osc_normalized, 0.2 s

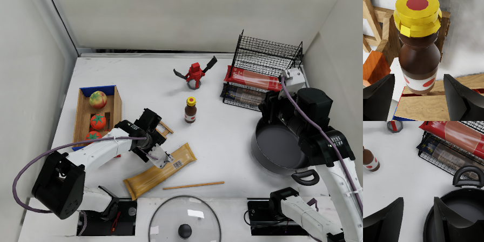R 269 -226 305, 87 25 -42, 27 -96 0, 36. L 265 190 67, 30 -8 -95, -69 66 -28, 59. Camera -155 46 951, 49 -1 -87, 0 -100 1

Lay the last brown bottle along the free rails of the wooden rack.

[0.000, 0.000, 0.000, 0.000, 0.000, 0.000, 0.18, -0.001, 0.001, 0.003, 0.000, 0.000, 0.000, -0.35]
